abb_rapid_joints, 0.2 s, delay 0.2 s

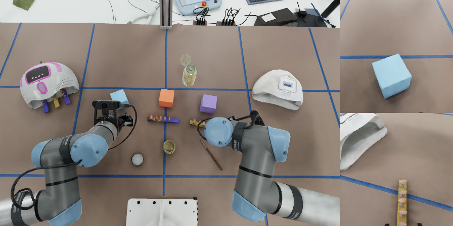R joints 22 -65 113 -125 85 145, 360 -318 82, 17 -56 -81, -96 -29 0, 38. L joints -18 -111 -107 -105 -66 -75, 438 176 82, 60 -1 -80, -3 -100 0, 38. Camera 187 -15 796, 35 -2 -94, 0 -100 2
T_ROB_R: MoveAbsJ [21.9,-64.6,112.5,-125.1,84.8,145.2], vmax, fine, tool0;
T_ROB_R: g_MoveTo 38.2;
T_ROB_L: MoveAbsJ [-18.0,-111.2,-107.0,-105.3,-66.2,-75.2], vmax, fine, tool0;
T_ROB_L: g_MoveTo 38.5;

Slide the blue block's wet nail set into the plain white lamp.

T_ROB_R: MoveAbsJ [19.6,-57.7,105.2,-127.2,85.0,150.2], vmax, fine, tool0;
T_ROB_R: g_MoveTo 37.8;
T_ROB_L: MoveAbsJ [-25.2,-101.5,-111.0,-97.4,-69.8,-95.6], vmax, fine, tool0;
T_ROB_L: g_MoveTo 37.8;
